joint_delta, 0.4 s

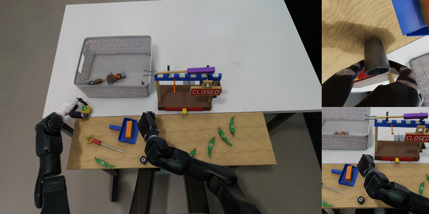R joints -46 1 55 8 -100 7 56, 488 47 40, 50 -30 -81, 66 74 13, 36, tips 2 87 168, 2 141 186, -10 96 122, -27 101 119, -48 106 117. L joints -43 34 1 44 38 2 -38, 582 350 21, 10 -49 -86, 98 20 0, 45, tips -5 95 166, -3 156 173, 7 109 114, 24 112 115, 42 111 114. Camera 146 -12 862, 45 2 -89, -4 -100 -4

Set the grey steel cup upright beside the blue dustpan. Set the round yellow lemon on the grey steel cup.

R527510488505466495477464i500500500 L500500500500500500500455
